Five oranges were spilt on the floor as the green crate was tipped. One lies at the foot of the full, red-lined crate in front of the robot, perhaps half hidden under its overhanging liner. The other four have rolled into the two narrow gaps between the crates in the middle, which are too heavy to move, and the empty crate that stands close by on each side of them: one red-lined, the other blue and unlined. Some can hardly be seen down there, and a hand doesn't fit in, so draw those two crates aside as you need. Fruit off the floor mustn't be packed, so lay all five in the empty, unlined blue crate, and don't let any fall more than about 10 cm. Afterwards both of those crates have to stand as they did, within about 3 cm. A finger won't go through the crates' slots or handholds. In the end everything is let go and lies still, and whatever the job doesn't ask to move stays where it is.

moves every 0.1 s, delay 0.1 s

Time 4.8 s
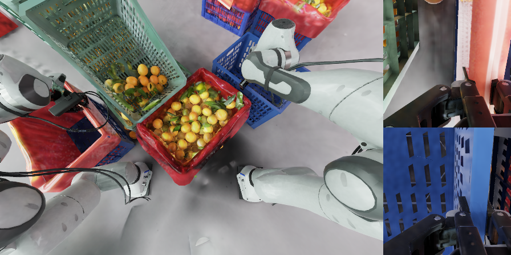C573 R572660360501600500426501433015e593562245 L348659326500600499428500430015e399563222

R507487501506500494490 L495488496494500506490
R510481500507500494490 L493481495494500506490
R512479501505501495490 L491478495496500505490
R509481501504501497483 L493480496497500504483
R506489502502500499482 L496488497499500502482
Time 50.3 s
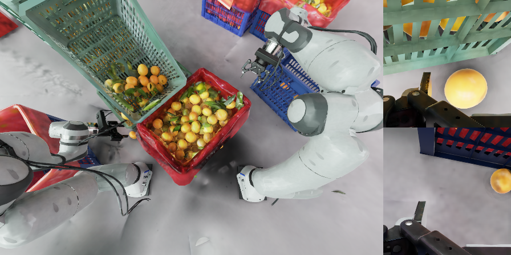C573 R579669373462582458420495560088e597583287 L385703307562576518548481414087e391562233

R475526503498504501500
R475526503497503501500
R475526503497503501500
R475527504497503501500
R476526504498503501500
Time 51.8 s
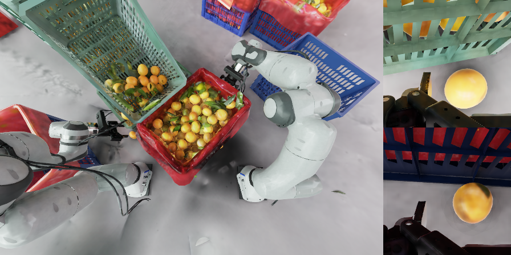C573 R549700376455575453428500569088e589598300 L385703307562576518548481414087e391562233

R492509500499501500500
R493509501
R494505502499501500500
R494505502
R494507502499501501500
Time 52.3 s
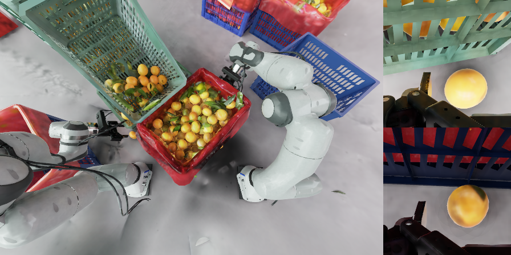C573 R546704376454574452429501570088e588600301 L385703307562576518548481414087e391562233

R494507501
R497504501
R498502501
hold
hold
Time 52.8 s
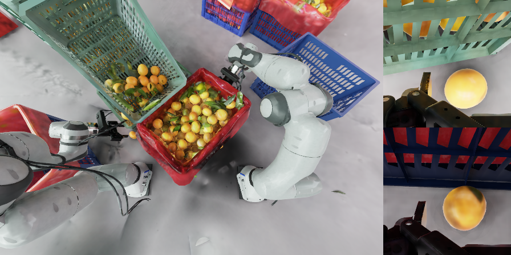C573 R545705376453574452429501570088e588601302 L385703307562576518548481414087e391562234

hold
R497511498 L503510498501501500494
R495520495500501499500 L506520497501501500494
R492531492 L508531495
R491532491 L508534497
R491531492 L507533499
R492530492 L506532500
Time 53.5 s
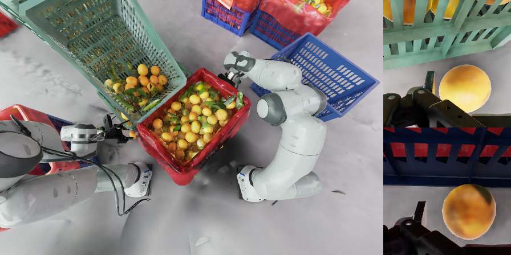C573 R541717373453574452430502571088e586604303 L389715304562576518547481414081e390563247

R496517496 L503519501
R498508498 L502510501
R499503499 L501504502
R499505498500500501460 L502506500500500500460
R499505498500500501460 L502506500500500500460
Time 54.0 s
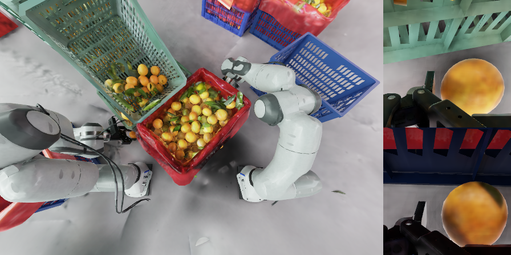C573 R540724371453574452430501571086e585606304 L391723304562576518548482414080e391565261

R499502500500500500460 L500502502500500500460
R500499500500500500460 L500501501500500500460
R500500500500500500460 L500501499500500500460
R501500499500500500460 L500501499500500500460
R504490502500500500460 L498490501500500500460
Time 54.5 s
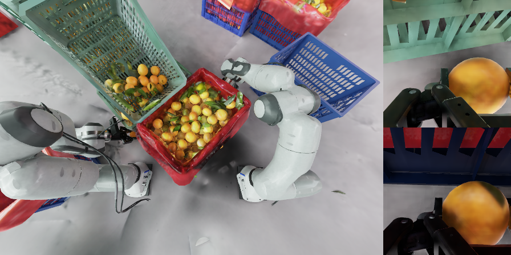C573 R539725371453574452430501571059e585607305 L391723304562576519548482414057e391566261

R507480505500500500460 L495480502500500500460
R509472507500500500460 L493471504
R508473506 L493472502
R504487503 L496485500
R501497501 L498495500
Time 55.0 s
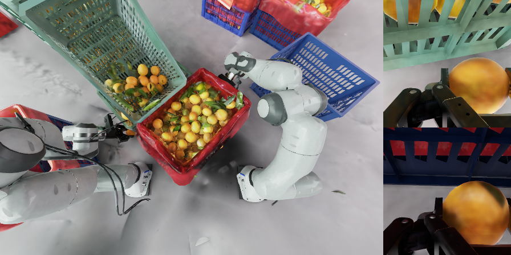C573 R542716373452574453430501571058e587604303 L388714306562576519548482414056e390563248

hold
hold
hold
hold
hold
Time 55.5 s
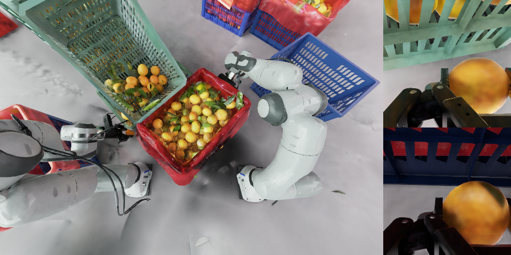C573 R542715374453574452430501571058e587603303 L388713306562576519548482414056e390562244

hold
R502494501 L499493501
R504488502 L497485501
R511477505501500499490 L494465501
R516471506 L492451498
R521466507502501498490 L493442495
R523465507503501498490 L495442492
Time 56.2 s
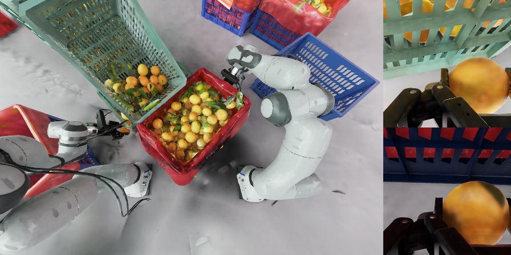C573 R547706376454575454430501571058e589599301 L386698307562576519548483414056e393563226

R526465507504501498490 L497443491
R528465505504501498490 L497442491
R531467505505501497490 L497443490
R531467504505501497490 L498443491
R530467504505501497490 L497443491
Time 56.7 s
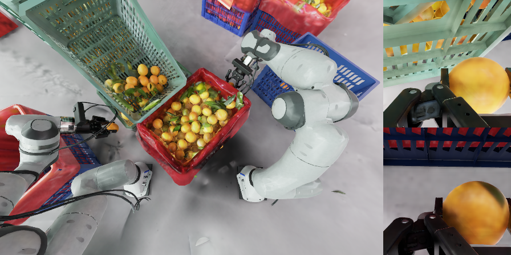C573 R563686380457582462432498573058e593589293 L384665303562576519548483414056e406572198

R530468505505501497490 L497442491
R531468505506501497490 L499443492
R530467505506501497490 L501443493
R531467504505501497490 L506443495500500499490
R531468505505500497490 L510443497501500498490
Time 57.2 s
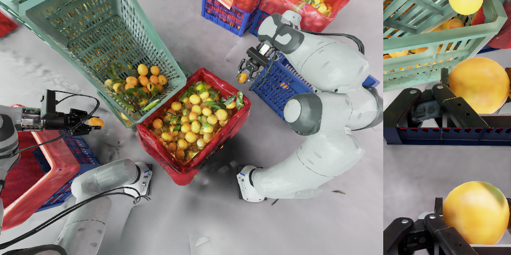C573 R577670383461587471433495574058e596582287 L384638300562576519548483414056e411577190

R531468506505500497490 L518445500502500498490
R530467506505501497490 L523447502503500498490
R531467505505501497490 L531453505503500498490
R531467506505501497490 L535458507504500497490
R530472506505501497490 L534470509504500497490
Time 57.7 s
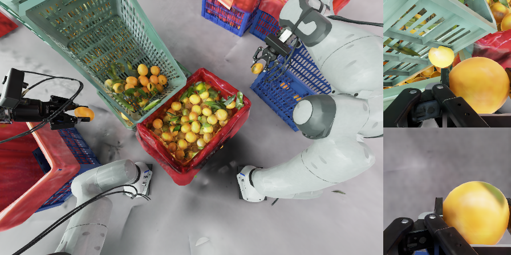C573 R593653386465592480434492575058e599579282 L396611301566572522546485412056e413580186

R528476505504500498490 L529479508503499497490
R517487503 L517491505
R517488503502500499490 L520491506501499498490
R521487506503500498490 L525489507502500498490
R528484506503500498490 L533487508502500497490
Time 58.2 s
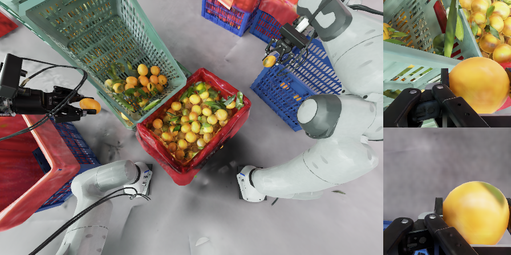C573 R605644389469594486435490575058e602578282 L409602305569568525545487411056e414582184

R527486505 L532488508502499497490
R525493506501500499490 L531490508501499497490
R526495507 L532492508500499497490
R527496505 L534493508500499497490
R527497505 L533495507500498496490
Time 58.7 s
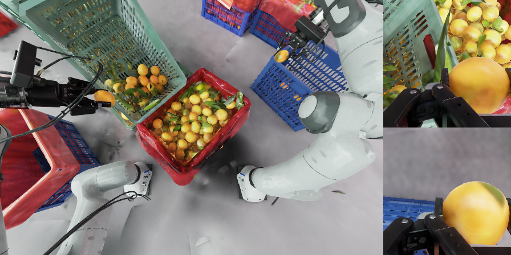C573 R619638391471595488435489575058e606582285 L427596309573564525543486411056e415584182

R526502507 L534496506499499497490
R526503507 L534497507499499497490
R526506506 L533498508498499496490
R525508505 L533499508498499496490
R522512506 L533501507498499496490
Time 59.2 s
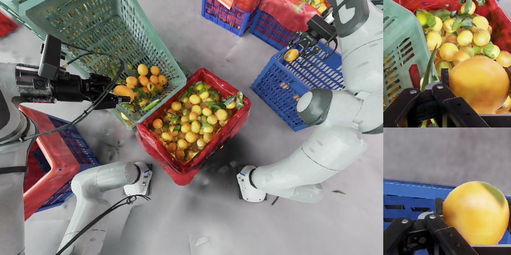C573 R633640394471595488435489575058e612589291 L444594312577559524543481411056e415584182

R521514506 L534500507498499497490
R519518505 L534502506497499496490
R517520503 L534502507497499496490
R513523503500500501490 L534504508497499496490
R511524503e505509504 L534504507497499497490
